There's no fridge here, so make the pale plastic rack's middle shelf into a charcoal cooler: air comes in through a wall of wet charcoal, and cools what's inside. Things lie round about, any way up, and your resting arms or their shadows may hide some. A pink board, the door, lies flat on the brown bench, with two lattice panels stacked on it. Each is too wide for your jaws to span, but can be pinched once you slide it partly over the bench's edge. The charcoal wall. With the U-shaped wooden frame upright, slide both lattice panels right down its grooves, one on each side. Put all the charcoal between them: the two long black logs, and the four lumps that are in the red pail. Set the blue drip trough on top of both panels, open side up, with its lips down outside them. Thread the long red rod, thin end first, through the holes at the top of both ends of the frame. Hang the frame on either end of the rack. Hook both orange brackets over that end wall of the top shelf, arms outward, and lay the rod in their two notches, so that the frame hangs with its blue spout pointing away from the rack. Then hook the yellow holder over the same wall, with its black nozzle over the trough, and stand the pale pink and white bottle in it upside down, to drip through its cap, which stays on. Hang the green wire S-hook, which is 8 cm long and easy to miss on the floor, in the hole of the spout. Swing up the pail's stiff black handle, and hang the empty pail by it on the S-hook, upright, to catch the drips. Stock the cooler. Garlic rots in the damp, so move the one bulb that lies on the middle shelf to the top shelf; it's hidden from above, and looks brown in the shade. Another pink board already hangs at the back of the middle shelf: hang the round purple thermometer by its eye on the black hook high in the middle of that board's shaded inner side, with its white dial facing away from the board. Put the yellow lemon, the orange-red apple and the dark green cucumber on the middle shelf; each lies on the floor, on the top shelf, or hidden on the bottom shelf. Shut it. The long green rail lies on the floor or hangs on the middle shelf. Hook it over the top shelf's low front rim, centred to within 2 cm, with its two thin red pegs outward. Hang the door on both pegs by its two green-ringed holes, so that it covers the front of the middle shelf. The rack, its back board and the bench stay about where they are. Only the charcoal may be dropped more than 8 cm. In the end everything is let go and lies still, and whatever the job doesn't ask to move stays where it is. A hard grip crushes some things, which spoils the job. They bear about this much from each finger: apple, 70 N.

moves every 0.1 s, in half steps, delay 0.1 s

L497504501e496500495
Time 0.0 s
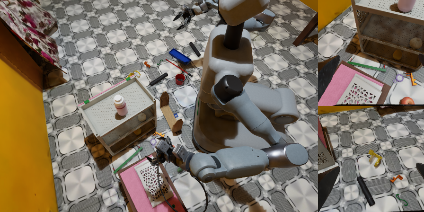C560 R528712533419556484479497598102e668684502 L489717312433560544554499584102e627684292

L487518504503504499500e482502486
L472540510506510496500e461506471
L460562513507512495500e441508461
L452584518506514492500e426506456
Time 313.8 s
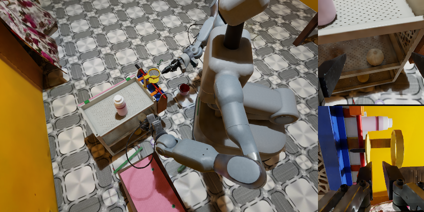C560 R508726441419501441500400499015e611674546 L481748367464556575590500544087e575659271

R548416525499498502540
R530450511500498500540
R511484497500498500540
R502496496498500499529
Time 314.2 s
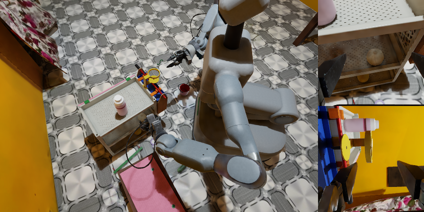C560 R514716444420500440501400498070e610655547 L481748367464556575590500544087e575659271

R502496496498500499516
R502496496
R502498496
R502498496
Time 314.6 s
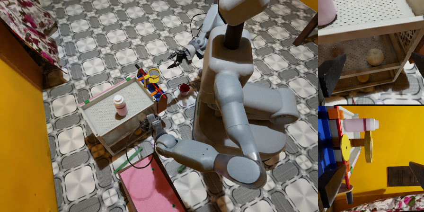C560 R514716444420500440500400499086e610656547 L481748367464556575590500544087e575659271

R501498498
hold
R501496498
R501496498
R501496498
R502496496
R502496496
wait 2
R496496498501498503500e502506501
R485492499505496512500e504520500
R467486503511494526500e505540503
R452482507518492536500e502558501
R435480509522490545500e495570502
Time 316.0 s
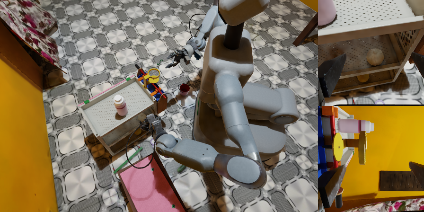C560 R510713443424492436516402492086e610663547 L481748367464556575590500544087e575659271

R418474507527490552500e482584500
R400472507534490556500e466588496
R387464505538490558500e446586495
R371456506542494559500e426580491
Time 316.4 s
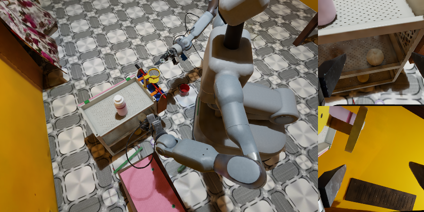C560 R492708442436481425553419475086e603679547 L481748367464556575590500544087e575659271

R360448502543498560500e407570488
R354438500544500559500e393554486
R352428499542502553500e384534481
R352416499540506550500e383514478
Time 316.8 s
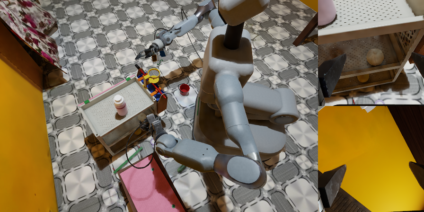C560 R461696441446483417581464454086e582690543 L481748367464556575590500544087e575659271

R362410497537508546500e388498477
R380410497534508540500e401486479
R402418499527508532500e418480481
R427434498519506523500e439480482
